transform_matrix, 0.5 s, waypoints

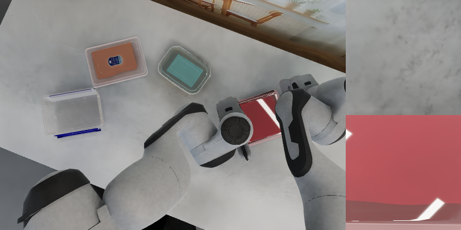R 684 -328 38, -15 16 -98, 74 67 -1, 22. L 561 -188 50, 16 -17 -97, 74 67 0, 20. Camera 438 -14 973, 8 4 -100, 40 -92 0
right matrix: -0.653 0.743 -0.149 0.684 0.726 0.670 0.158 -0.328 0.217 -0.005 -0.976 0.038; gripper: 0.022
left matrix: -0.653 0.740 0.159 0.561 0.719 0.673 -0.175 -0.188 -0.236 0.000 -0.972 0.050; gripper: 0.020

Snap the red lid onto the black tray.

right matrix: -0.375 0.922 -0.093 0.603 0.895 0.386 0.222 -0.387 0.240 0.000 -0.971 0.033
left matrix: -0.370 0.924 0.095 0.539 0.898 0.382 -0.217 -0.230 -0.237 0.005 -0.972 0.048; gripper: 0.022
